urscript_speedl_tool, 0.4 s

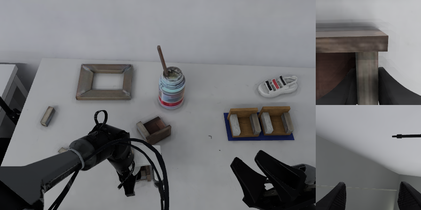R 141 402 163, -70 -44 57, -44 89 16, 46. L -66 732 267, 15 99 2, 13 0 -99, 16. Camera 762, 0 83 56, 100 0 0

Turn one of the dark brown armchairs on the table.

speedl(in_tool([0.000, 0.000, 0.000, 0.00, 0.00, 0.00]), a=5) # right
rq_move(124) # right
speedl(in_tool([0.008, -0.010, -0.064, 0.03, 0.02, -0.11]), a=5) # left
rq_move(255) # left
